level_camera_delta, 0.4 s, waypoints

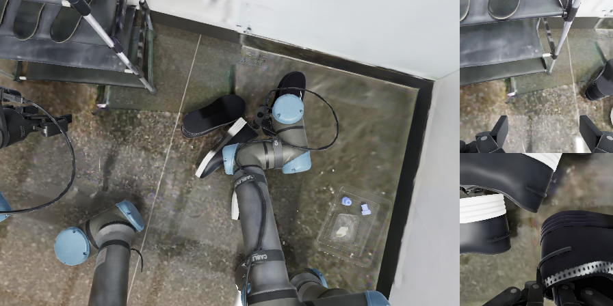R 182 954 160, 11 99 -3, 38 -1 93, 13. L -442 657 166, 15 88 44, 96 -3 -27, 88. Camera 1079, 0 100 10, 100 0 0

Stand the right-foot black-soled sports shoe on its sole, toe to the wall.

R487498520495495487487
